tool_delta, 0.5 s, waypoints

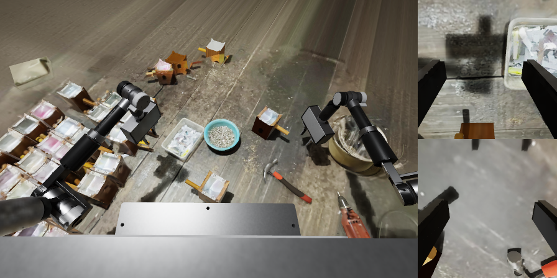R 472 849 478, 0 100 0, 21 0 -98, 53. L -250 741 420, 0 100 -1, 50 0 86, 48. Base. Camera 968, 0 87 49, 100 0 0

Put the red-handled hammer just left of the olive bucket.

R490509506500501481500 L500500500499500499499 B500500501
